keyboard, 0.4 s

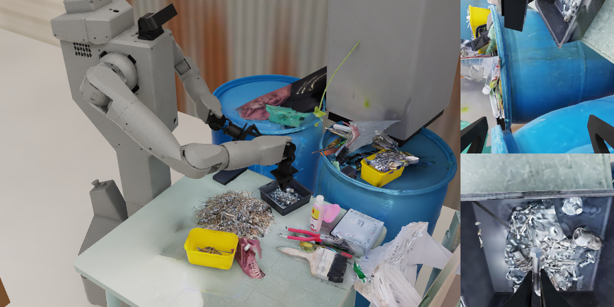R 227 1253 1571, 0 100 1, 82 0 57, 7. L 122 1154 1763, 87 37 -33, -35 93 14, 89. Camera 1317, 0 56 83, 100 0 0

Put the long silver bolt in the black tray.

R> d3 f4 w1 z13
